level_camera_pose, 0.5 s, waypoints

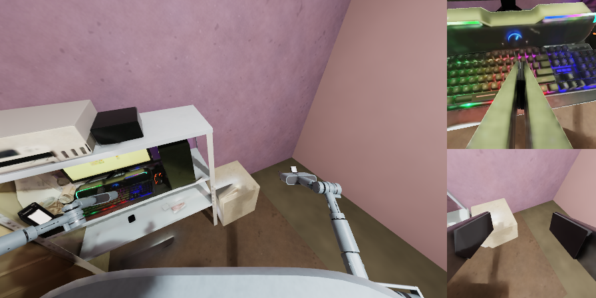R 404 690 641, -1 59 81, 100 -2 3, 88. L -690 766 532, -21 71 67, 95 -1 31, 0. Base. Camera 846, 0 61 79, 100 0 0
R601673410499559581600498503088 L328691383479571567595499531000 B500500500

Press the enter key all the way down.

L332691387479571568595499530000
